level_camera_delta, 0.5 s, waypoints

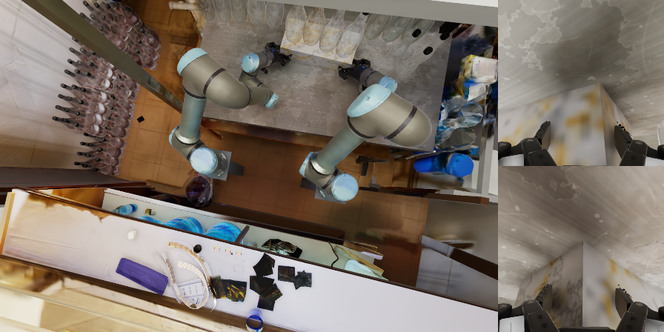R 381 1226 590, -34 66 67, -89 0 -45, 71. L 74 1228 676, 56 64 52, -67 0 74, 71. Camera 1282, -10 99 6, 100 10 0

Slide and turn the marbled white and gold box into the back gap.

R510498528502491501499 L510499502499493500499
